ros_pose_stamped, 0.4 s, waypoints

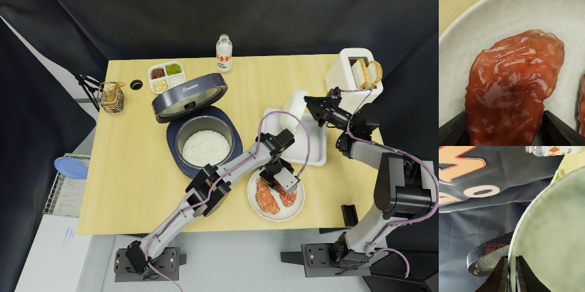R 475 -232 235, 59 81 3, -5 7 -100, 6. L 247 -166 24, -42 -41 -81, -61 79 -8, 54. Camera 17 57 939, 40 1 -92, -2 -100 -2
right_pose: {position: {x: 0.4751, y: -0.2319, z: 0.2352}, orientation: {x: -0.653, y: 0.243, z: -0.195, w: 0.690}}
right_gripper: {position: 0.0055}
left_pose: {position: {x: 0.2468, y: -0.1660, z: 0.0236}, orientation: {x: 0.296, y: -0.904, z: 0.137, w: 0.275}}
left_gripper: {position: 0.0537}

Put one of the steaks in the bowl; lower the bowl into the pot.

right_pose: {position: {x: 0.4426, y: -0.2037, z: 0.2203}, orientation: {x: -0.735, y: 0.123, z: -0.201, w: 0.636}}
right_gripper: {position: 0.0000}
left_pose: {position: {x: 0.2392, y: -0.1512, z: 0.0818}, orientation: {x: 0.315, y: -0.896, z: 0.154, w: 0.271}}
left_gripper: {position: 0.0128}
